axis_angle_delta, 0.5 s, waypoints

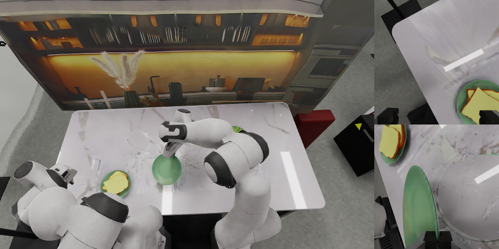R 411 77 142, -44 28 -85, 72 -46 -52, 3. L 206 582 244, 0 0 -100, 87 -50 0, 78. Camera -94 -4 1219, 55 -1 -84, -5 -100 -2

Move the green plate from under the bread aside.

right position: -0.4 -2.6 -9.3; rotation: 0.46 0.59 0.67 3.1; gripper: 0.0
left rotation: 0.59 -0.28 0.75 0.2
